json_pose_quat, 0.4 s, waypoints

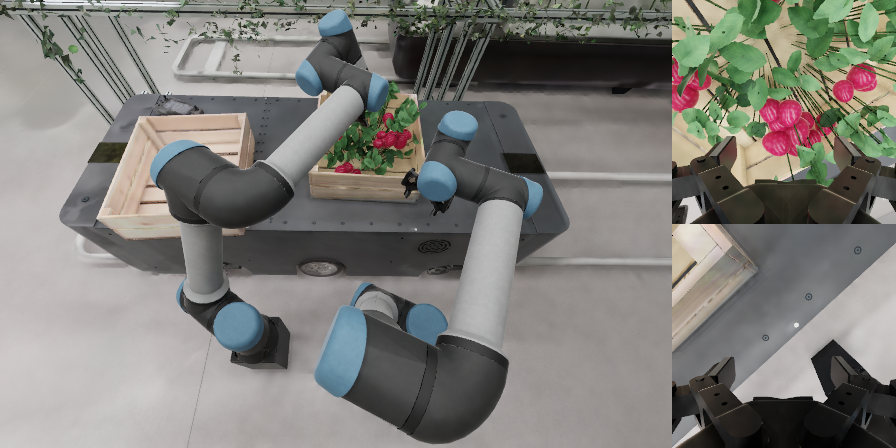R 331 -254 142, 0 1 -100, -69 -72 0, 85. L 614 -117 233, 2 -44 -90, 85 -47 25, 84. Camera -151 9 832, 51 -2 -86, 0 -100 2
{"right": {"position": [0.331, -0.254, 0.142], "rotation": [0.003, -0.928, 0.373, 0.003], "gripper": 0.085}, "left": {"position": [0.614, -0.117, 0.233], "rotation": [0.202, 0.851, 0.474, -0.100], "gripper": 0.084}}

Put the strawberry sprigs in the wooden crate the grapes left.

{"left": {"position": [0.615, -0.163, 0.123], "rotation": [0.204, 0.849, 0.478, -0.098], "gripper": 0.085}}
